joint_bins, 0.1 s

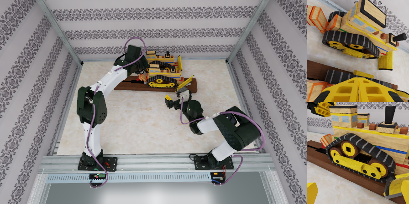R joints 28 94 21 68 3 0, 358 -117 131, 89 44 -10, 44 -90 1, 93. L joints -21 120 107 -26 4 -49, 536 52 185, 67 -37 -64, 14 -79 60, 0. Camera -102 2 848, 49 1 -87, -1 -100 -1

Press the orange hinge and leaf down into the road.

128 128 128 128 128 128 254 128 130 126 118 129 131 0
